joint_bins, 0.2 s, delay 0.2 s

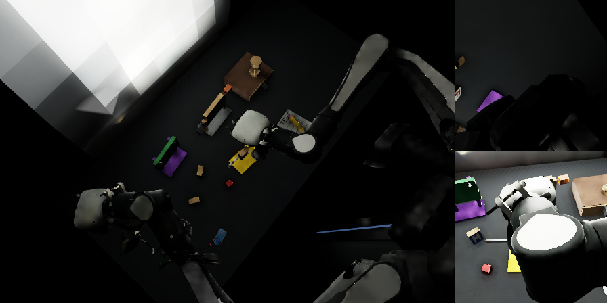R joints -10 -102 50 -76 -84 30, 376 69 130, 5 57 -82, 100 -10 -1, 37, tips -48 -103 66, -48 -40 72, -30 -74 2, -42 -74 -12, -52 -71 -29. L joints 7 -43 79 62 57 -3, 518 447 208, 13 -12 -98, 69 72 0, 29, tips 11 -97 78, 11 -42 79, 18 -73 14, 36 -72 6, 55 -70 -2. Camera 239 317 1011, 19 -21 -96, -76 -65 0

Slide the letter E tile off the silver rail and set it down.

125 126 131 125 129 130 92 128 128 128 128 128 128 128 128 128 128 128 128 128 128 128 128 128 128 128 128 128 94 128 128 128 128 128 128 128 128 128 128 128 128 128 128 128
